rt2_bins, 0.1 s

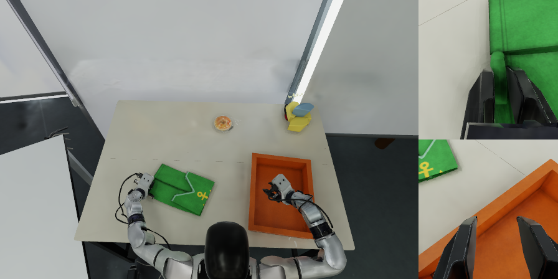R 322 -173 172, 56 58 -58, 72 -70 -1, 36. L 388 344 19, 77 -22 -60, -41 -89 -20, 12. Camera -82 47 1122, 55 2 -84, 5 -100 0

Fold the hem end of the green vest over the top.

0 128 128 128 128 128 128 143 125 124 142 126 129 129 255
